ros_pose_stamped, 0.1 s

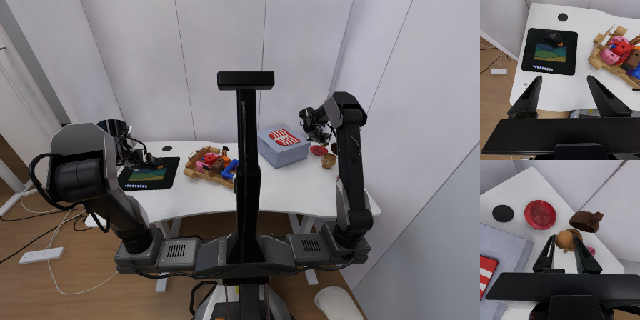R 468 -416 134, 38 -63 -68, -70 -68 24, 31. L 235 381 224, 75 11 -66, 15 -99 1, 81. Camera -367 25 673, 79 -2 -61, -3 -100 0
right_pose: {position: {x: 0.4683, y: -0.4159, z: 0.1339}, orientation: {x: 0.861, y: -0.313, z: 0.311, w: 0.252}}
right_gripper: {position: 0.0314}
left_pose: {position: {x: 0.2348, y: 0.3812, z: 0.2238}, orientation: {x: -0.907, y: -0.070, z: -0.414, w: 0.029}}
left_gripper: {position: 0.0812}

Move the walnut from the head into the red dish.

right_pose: {position: {x: 0.5000, y: -0.4062, z: 0.1355}, orientation: {x: 0.904, y: -0.255, z: 0.235, w: 0.251}}
right_gripper: {position: 0.0204}
left_pose: {position: {x: 0.2348, y: 0.3811, z: 0.2238}, orientation: {x: -0.907, y: -0.070, z: -0.414, w: 0.029}}
left_gripper: {position: 0.0823}
